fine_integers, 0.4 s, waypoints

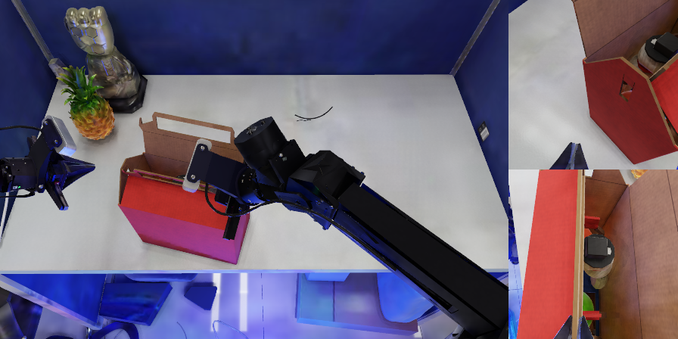R 325 37 262, 36 61 -70, 93 -30 22, 2. L 404 282 231, 42 -70 -58, -87 -50 -3, 0. Camera 4 -4 846, 52 -4 -85, -7 -100 0
32488,3739,26177,-20897,-16736,-10443,250,40407,28173,23093,21232,-12435,11133,0

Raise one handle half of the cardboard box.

33892,3180,23553,-20648,-14926,-7922,0,39750,27790,23232,21040,-12228,10879,0
